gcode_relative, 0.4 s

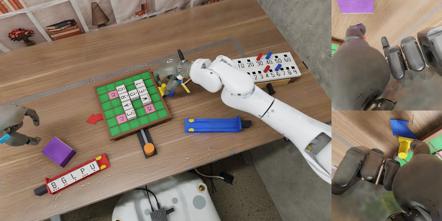R 599 -140 58, 0 0 -100, -100 -8 0, 32, tips -64 -142 231, -59 -182 231, -30 -138 133, -6 -138 135, 8 -150 123. L 530 291 150, 0 0 -100, 100 -1 0, 40, tips -67 141 221, -67 191 222, -35 150 122, -17 156 123, 5 158 114. Camera 173 11 783, 41 -15 -90, -35 -94 0

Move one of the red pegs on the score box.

T1 G91 G1 X3.1 Y-28.3 Z41.8 A-0.1 B-0.2 C-2.1 S28.0
T1 M100 (thumb) 0.7 -1.1 -0.3
T2 G91 G1 X0.0 Y0.0 Z0.0 A0.0 B0.0 C0.0 S41.9
